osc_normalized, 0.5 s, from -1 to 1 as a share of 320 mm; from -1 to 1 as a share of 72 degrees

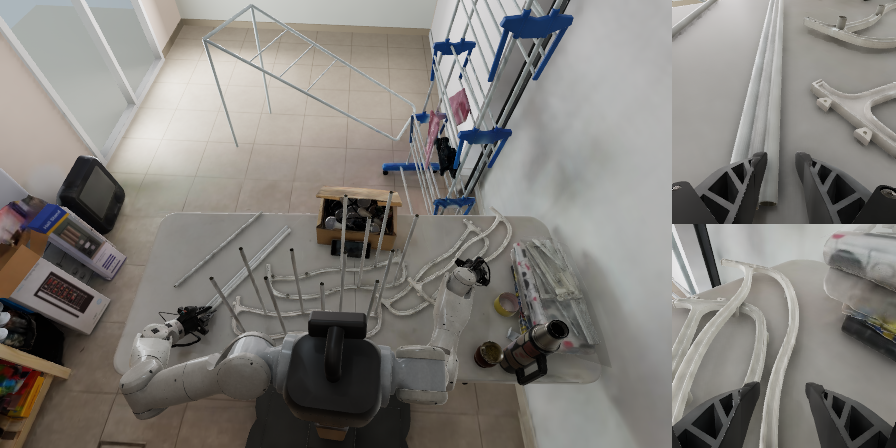R 518 -553 75, 62 -56 -55, -67 -74 0, 36. L 288 494 21, 67 -46 -59, -56 -83 1, 22. Camera -193 -2 1379, 56 2 -83, 6 -100 1

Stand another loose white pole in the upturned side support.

[0.000, 0.000, 0.000, 0.000, 0.000, 0.000, 0.13, 0.000, -0.001, -0.027, 0.000, 0.000, 0.000, 0.46]
